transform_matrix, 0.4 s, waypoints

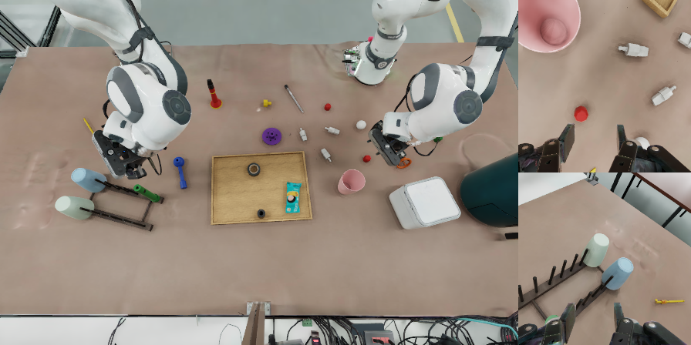R 565 -397 273, 9 -71 -70, -79 -47 38, 42. L 442 425 143, -21 -11 -97, -79 -56 24, 46. Camera 829 28 933, -34 -2 -94, 0 100 -2
right matrix: 0.601 -0.794 0.092 0.565 -0.517 -0.474 -0.713 -0.397 0.609 0.381 -0.695 0.273; gripper: 0.042
left matrix: 0.573 -0.792 -0.211 0.442 -0.819 -0.562 -0.114 0.425 -0.029 0.238 -0.971 0.143; gripper: 0.046

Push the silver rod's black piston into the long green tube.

right matrix: 0.218 -0.963 0.155 0.583 -0.351 -0.226 -0.909 -0.339 0.910 0.144 -0.388 0.175
left matrix: 0.112 -0.954 -0.280 0.371 -0.987 -0.075 -0.141 0.362 0.114 0.292 -0.950 0.126
